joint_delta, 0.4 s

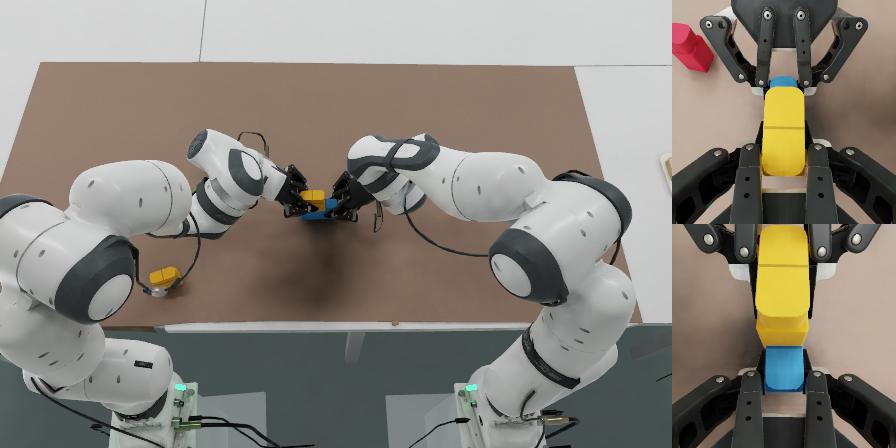R joints 23 11 12 -132 71 148 -118, 430 -7 28, -2 64 -77, 100 4 1, 31. L joints -9 3 -30 -137 -68 148 111, 428 35 66, 3 -64 -76, -100 -4 0, 31. Camera -180 0 1181, 44 -2 -90, -1 -100 2

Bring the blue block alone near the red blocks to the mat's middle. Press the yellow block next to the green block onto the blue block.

R499506499502500501497469 L499519500508502506505469
